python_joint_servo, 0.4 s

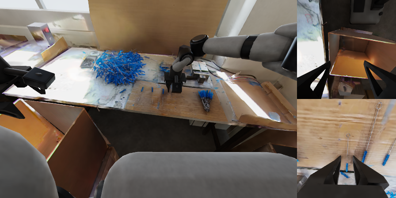R joints -79 27 -77 -71 -21 -48 -66, 511 -73 12, -1 -1 -100, 9 100 -1, 32. L joints -85 119 -73 -127 6 -1 -81, 281 398 163, 3 1 -100, -100 -1 -3, 89. Torso joints 440. Base. Camera 62 61 412, 69 -1 -72, 0 -100 2
right.servo_j([-1.375, 0.475, -1.336, -1.242, -0.369, -0.833, -1.154])
right.gripper.move(0.032)
left.servo_j([-1.482, 2.070, -1.273, -2.218, 0.098, -0.012, -1.417])
left.gripper.move(0.089)
torso.move(0.440)
base.move(0.000, 0.000, 0.000)

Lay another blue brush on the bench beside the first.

right.servo_j([-1.367, 0.472, -1.329, -1.241, -0.376, -0.828, -1.139])
right.gripper.move(0.000)
base.move(0.000, 0.000, -0.001)
